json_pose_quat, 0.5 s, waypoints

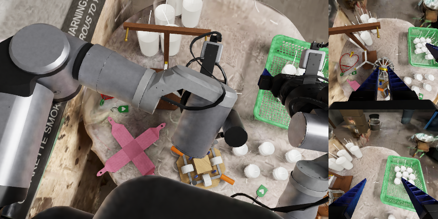R 537 -223 270, 80 12 -59, 15 -99 -1, 103. L 443 -13 285, 64 3 -77, 4 -100 0, 25. Camera 138 7 914, 30 9 -95, 27 -96 0
{"right": {"position": [0.537, -0.223, 0.270], "rotation": [0.036, -0.889, -0.065, -0.452], "gripper": 0.103}, "left": {"position": [0.443, -0.013, 0.285], "rotation": [0.007, -0.940, -0.020, -0.340], "gripper": 0.025}}

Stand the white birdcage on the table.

{"left": {"position": [0.433, -0.056, 0.245], "rotation": [-0.013, -0.940, 0.040, -0.339], "gripper": 0.014}}
